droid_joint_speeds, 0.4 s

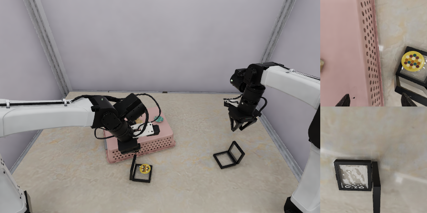R joints 15 104 94 -81 -4 0, 317 -304 143, -5 6 -100, 26 -96 -7, 34. L joints -53 97 75 -45 -8 27, 255 98 120, 33 -23 -92, -93 -23 -28, 62. Camera -170 11 650, 77 -1 -64, 0 -100 2

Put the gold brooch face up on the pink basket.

[-0.03, 0.01, -0.01, -0.02, 0.00, 0.00, 0.64, -0.15, 0.53, 0.67, -0.69, 0.00, 0.19, 0.36]
